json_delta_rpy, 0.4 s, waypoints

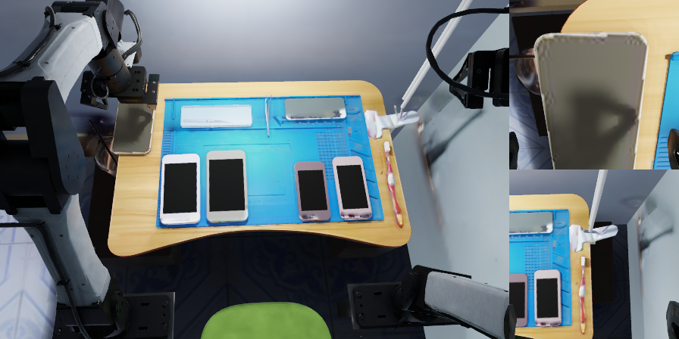R 273 -314 309, 50 0 -87, 0 -100 -1, 98. L 416 262 55, 5 1 -100, -3 -100 -1, 98. Camera -10 40 723, 37 -5 -93, -4 -100 3

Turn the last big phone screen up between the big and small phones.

{"right": {"position": {"x": 0.1, "y": -0.1, "z": -0.2}, "rotation": {"roll": 0.0, "pitch": 0.1, "yaw": 0.0}, "grip": 1.00}, "left": {"position": {"x": -5.0, "y": 0.7, "z": -19.9}, "rotation": {"roll": 0.0, "pitch": 0.9, "yaw": -0.5}}}
